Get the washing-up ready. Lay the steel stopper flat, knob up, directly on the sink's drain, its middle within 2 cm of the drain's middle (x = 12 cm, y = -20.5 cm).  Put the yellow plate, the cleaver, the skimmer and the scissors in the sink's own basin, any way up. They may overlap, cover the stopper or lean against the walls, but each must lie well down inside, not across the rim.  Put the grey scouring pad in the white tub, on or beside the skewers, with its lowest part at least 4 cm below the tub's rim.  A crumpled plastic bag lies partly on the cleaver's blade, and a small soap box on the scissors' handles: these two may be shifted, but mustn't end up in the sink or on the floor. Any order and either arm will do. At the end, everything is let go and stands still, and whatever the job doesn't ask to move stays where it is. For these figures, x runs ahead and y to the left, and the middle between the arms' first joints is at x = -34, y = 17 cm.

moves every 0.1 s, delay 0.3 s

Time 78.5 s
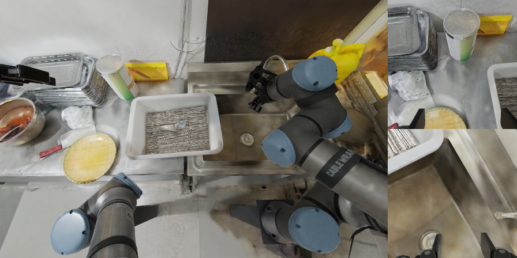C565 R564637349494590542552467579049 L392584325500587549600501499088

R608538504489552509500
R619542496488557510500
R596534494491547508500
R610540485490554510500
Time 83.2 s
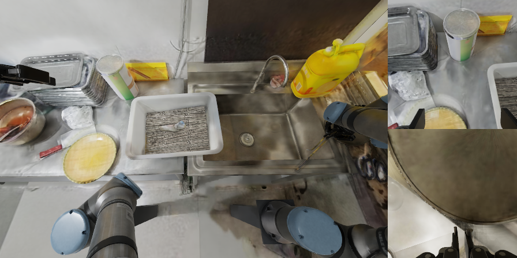C565 R671686325500600500563500422011 L392584325500587549600501499088

R493478496
R494483497
R496488498
R498493499
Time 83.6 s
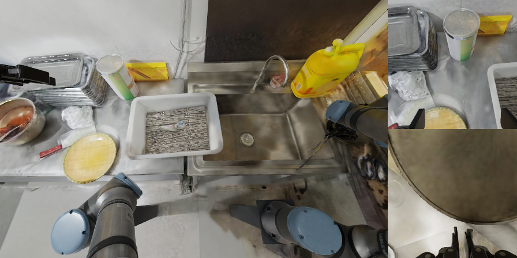C565 R669682324500600500563500422011 L392584325500587549600501499088

R499496499
R499497500
R499498500
R499498500
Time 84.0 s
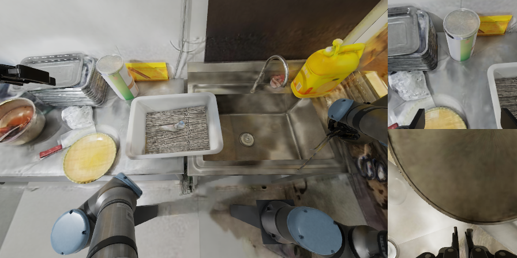C565 R668679324500600500563500422011 L392584325500587549600501499088

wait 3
R491498504500500501490
R469497513501502503490
R437496524502504506490
R401494531503506509490
R371493533503508512490
R393494525502507510490
R383493518501508511490
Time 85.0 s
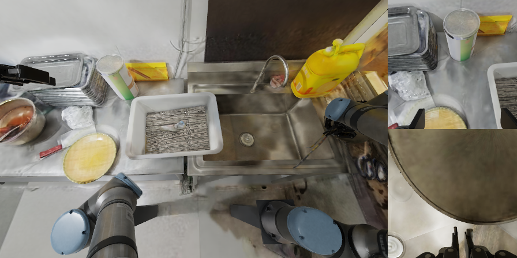C565 R664678326499600500562501421011 L392584325500587549600501499088

R383493509499508511490
R386493503498507511490
R405494499498506509490
R434496497498504507490
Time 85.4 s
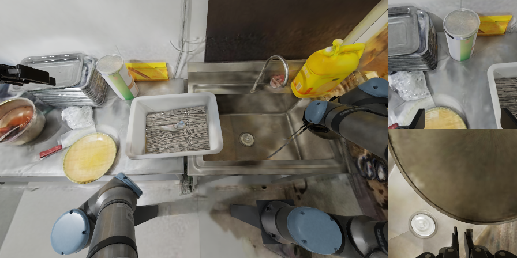C565 R634676333489599503556508417011 L392584325500587549600501499088

R461497497499502504490
R479499498
R490499499
R496500500
